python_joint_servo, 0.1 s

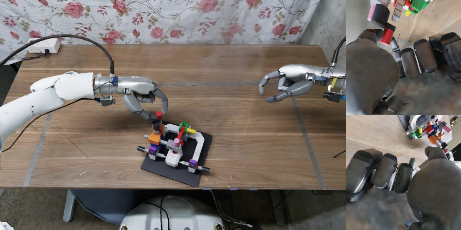R joints -42 -66 -8 -81 26 24 65, 493 -286 263, -31 66 -68, -95 -21 23, 26, tips -51 -136 238, -49 -170 238, -18 -133 140, 0 -134 138, 15 -145 126. L joints -9 48 89 -67 -20 -59 -24, 455 37 213, -49 -48 -72, 69 -72 1, 14, tips -58 152 216, -59 175 217, -27 150 121, -12 153 121, 8 162 108. Camera 32 1 866, 55 -1 -84, -1 -100 0
right.servo_j([-0.726, -1.148, -0.148, -1.415, 0.462, 0.419, 1.129])
right.gripper.move(0.026)
right.move_thumb(-0.051, -0.136, 0.238)
right.move_index(-0.049, -0.170, 0.238)
right.move_middle(-0.018, -0.133, 0.140)
right.move_ring(0.000, -0.134, 0.138)
right.move_little(0.015, -0.145, 0.126)
left.servo_j([-0.154, 0.842, 1.549, -1.167, -0.354, -1.035, -0.414])
left.gripper.move(0.014)
left.move_thumb(-0.058, 0.152, 0.216)
left.move_index(-0.059, 0.175, 0.217)
left.move_middle(-0.027, 0.150, 0.121)
left.move_ring(-0.012, 0.153, 0.121)
left.move_little(0.008, 0.162, 0.108)

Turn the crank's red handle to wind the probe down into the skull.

right.gripper.move(0.028)
left.servo_j([-0.141, 0.840, 1.524, -1.161, -0.354, -1.034, -0.434])
left.gripper.move(0.000)
